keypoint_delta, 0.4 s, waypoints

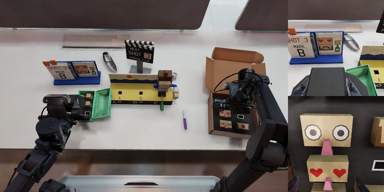R 378 801 339, -1 100 0, 99 2 -14, 64. L -256 644 309, 1 31 95, 100 -4 0, 36. Camera 876, 1 89 46, 100 -1 0

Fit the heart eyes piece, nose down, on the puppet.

R499522500508501497499498500 L500500500493500500506500500
